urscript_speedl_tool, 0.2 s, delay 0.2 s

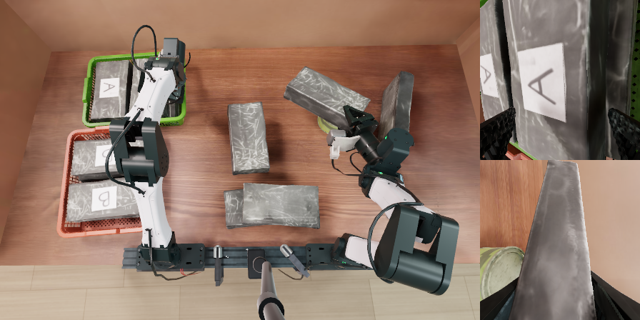R 283 737 368, -38 24 90, 5 -96 28, 49. L -287 803 494, -53 81 25, 83 55 0, 88. Camera 913, -2 95 31, 100 2 0

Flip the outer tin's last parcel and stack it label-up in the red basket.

speedl(in_tool([0.075, 0.022, 0.025, 0.00, 0.18, 0.20]), a=5) # right
rq_move(237) # right
speedl(in_tool([0.005, -0.021, -0.040, -0.16, 0.04, -0.05]), a=5) # left
rq_move(0) # left
